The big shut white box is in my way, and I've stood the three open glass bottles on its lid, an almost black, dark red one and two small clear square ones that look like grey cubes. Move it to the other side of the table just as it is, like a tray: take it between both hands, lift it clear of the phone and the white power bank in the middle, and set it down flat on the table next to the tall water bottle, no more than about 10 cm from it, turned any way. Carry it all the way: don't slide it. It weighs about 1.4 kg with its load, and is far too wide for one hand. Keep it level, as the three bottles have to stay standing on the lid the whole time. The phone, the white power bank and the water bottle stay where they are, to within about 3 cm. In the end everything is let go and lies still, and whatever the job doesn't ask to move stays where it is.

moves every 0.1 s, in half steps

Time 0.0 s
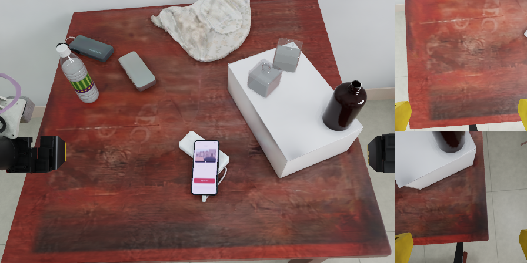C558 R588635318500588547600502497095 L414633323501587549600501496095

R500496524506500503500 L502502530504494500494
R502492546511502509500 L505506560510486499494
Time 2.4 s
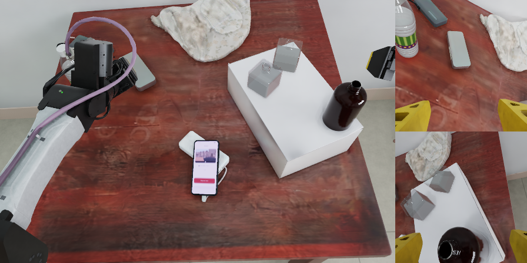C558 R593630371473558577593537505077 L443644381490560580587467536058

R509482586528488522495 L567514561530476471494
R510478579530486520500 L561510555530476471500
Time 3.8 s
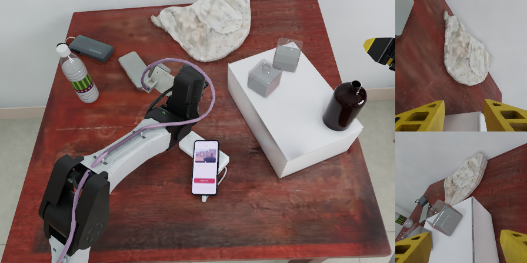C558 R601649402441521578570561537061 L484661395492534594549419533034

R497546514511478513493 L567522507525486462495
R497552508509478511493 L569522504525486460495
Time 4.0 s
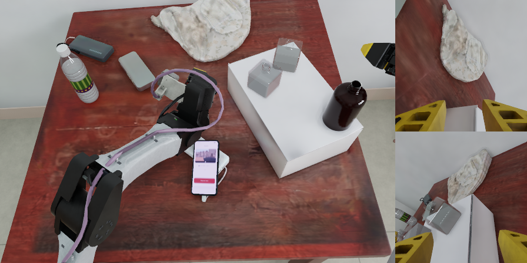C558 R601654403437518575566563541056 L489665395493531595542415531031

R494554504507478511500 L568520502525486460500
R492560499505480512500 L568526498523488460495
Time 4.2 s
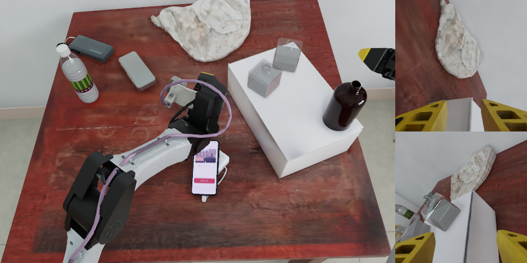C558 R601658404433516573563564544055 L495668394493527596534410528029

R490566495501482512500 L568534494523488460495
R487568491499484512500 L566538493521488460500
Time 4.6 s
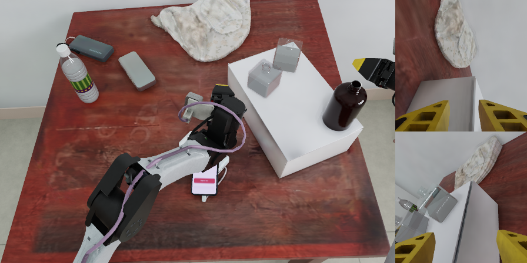C558 R599667404428513569557568547055 L505676392495522597519405522025

R483566487493488511500 L542532497516490473500
R481570484491488511500 L548542496514492471500
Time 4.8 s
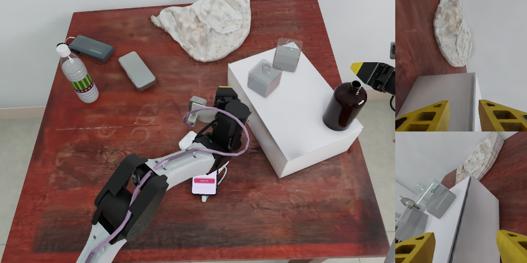C558 R599670403427513567555569547055 L508678393494519598513403519025

R481566486491488509500 L544544492510494477500
R481560488491490509500 L536544495509496483495
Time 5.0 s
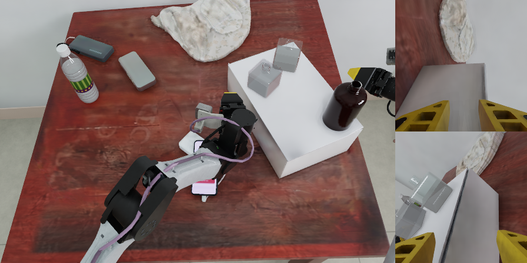C558 R598674402426513566553572545055 L512683391495518598509402518024

R481552488491490509500 L528532500507494485495
R479546486493490507500 L520526504507494487500
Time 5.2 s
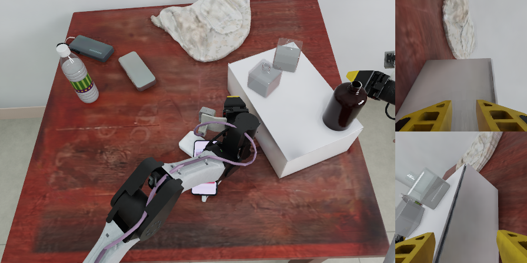C558 R598677401425513565552573544055 L514686391495517598506402517021

R477544488493490507500 L518526503505496490500
R475542488493492507500 L516524501505498494500
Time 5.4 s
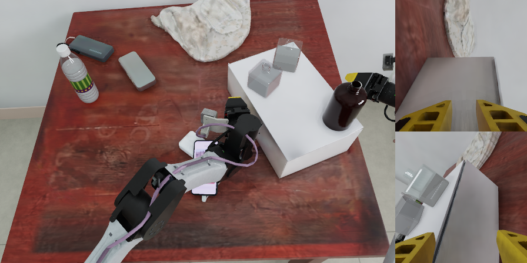C558 R597678401425513564551574544055 L515687392494516599504401516021

R477536490494492504500 L514520499504498496500
R477534492494492504500 L514518499
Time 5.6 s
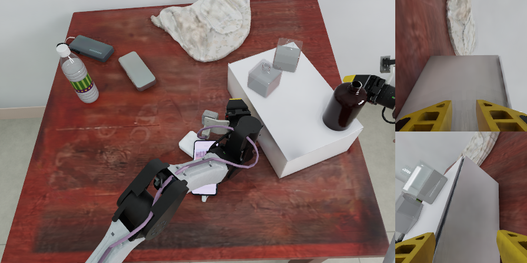C558 R596680400424514564550575543055 L516689392495516599503401516021

R479528492496492504500 L512516501
R479530492494492504500 L514518501
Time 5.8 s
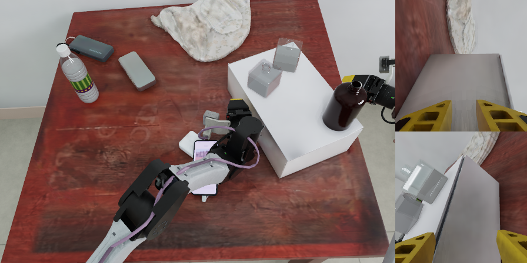C558 R595680400424514564550575543055 L516689392495515599502401516021

R479534490494492504500 L514522501
R477532490494492504500 L512524501
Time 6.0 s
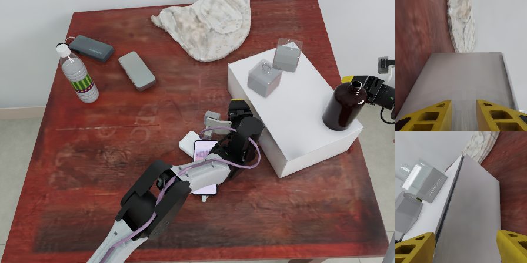C558 R595681400424514563550576543055 L517690392495515599502401515021

R481532490494492504500 L510520499
R483528491494492504500 L506514500
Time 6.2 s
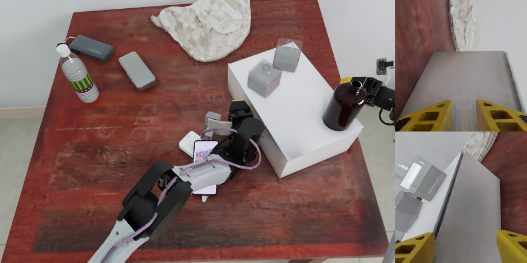C558 R594682400424514563549576542055 L518691392495515599502401515021

R485524493496492504500 L504510498
R485524493496494504500 L504508498
R487522493496494504500 L504508498
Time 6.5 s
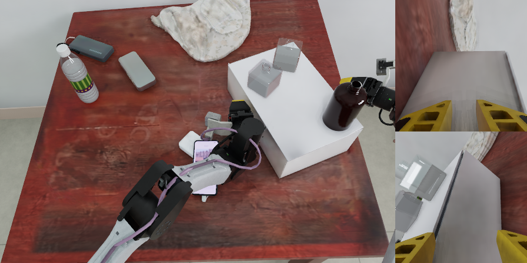C558 R594682400423514563549576542055 L518691392494515599502401515021

R487522493496494504500 L504508498
R488520495496494502500 L504508498
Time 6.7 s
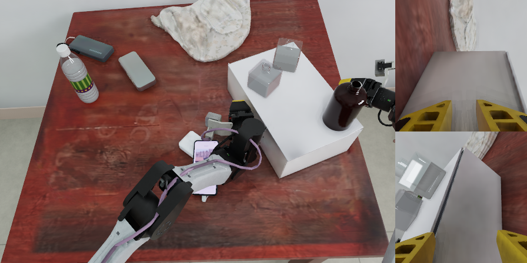C558 R593683399423514562548577542055 L518692392494515599502401515021

R492514497 L504506498
R494506497 L502504500
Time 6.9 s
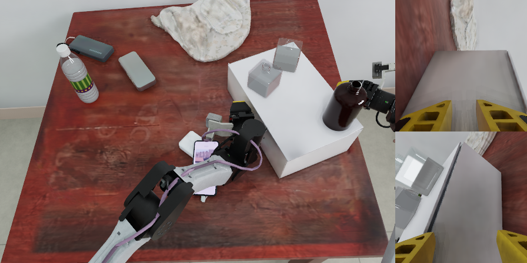C558 R592685399422514561546578542055 L518692392494515599502401515021

hold
R502494500
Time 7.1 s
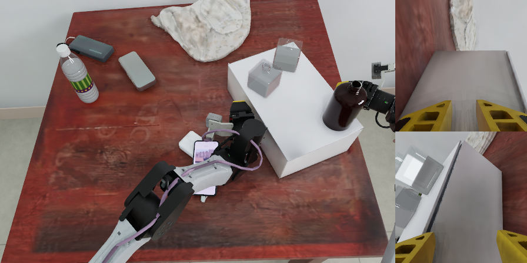C558 R592685399421514560546578542055 L518692392494514599502401515021

R502496500
R502494502
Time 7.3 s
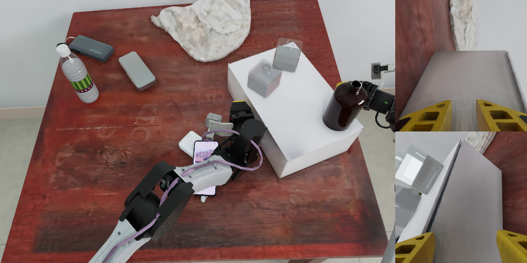C558 R592685399421514560546578542055 L518692392494514599502401515021

R502494502
R502494502
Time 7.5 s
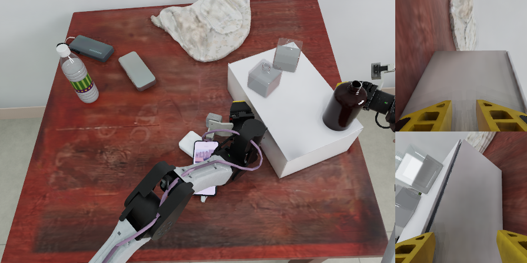C558 R592685399421514560546578542055 L518692392494515599502401515021

R502492502
R502492502
R502492502
R502494502
R502494502
R502494502
R502494502
R502492502
R502494502
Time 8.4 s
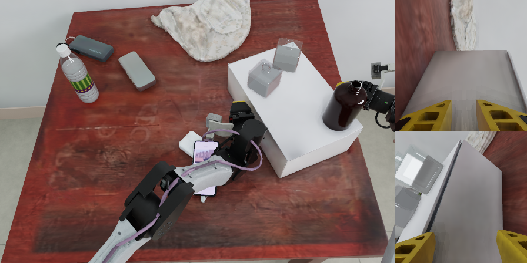C558 R592685399421514560546578542055 L518692392494515599502401515021

R502496502
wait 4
R494488500504500500500 L500502500
R486480501506500498500 L502504502500502498500
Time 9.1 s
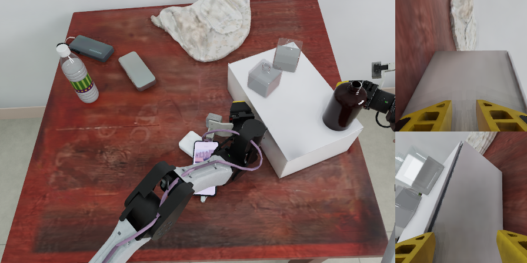C558 R592685399421514560547577543055 L518692392494515599502401515021

R484476501508500497500 L502506502
R482478499506500498500 L502504502
